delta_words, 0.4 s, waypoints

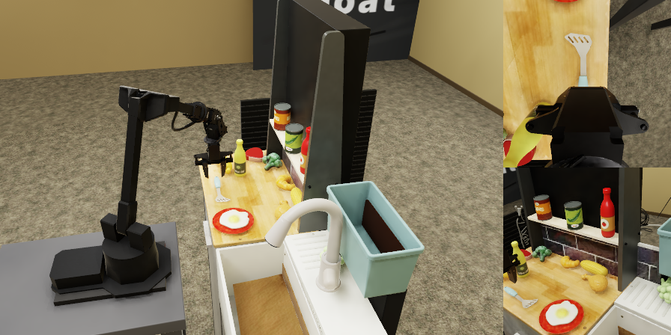R -103 616 976, 0 100 0, -99 0 -17, 34. Camera 661, 0 53 85, 100 1 0

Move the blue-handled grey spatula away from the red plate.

R right 1 down 30 near 1 tipleft 1 close 1
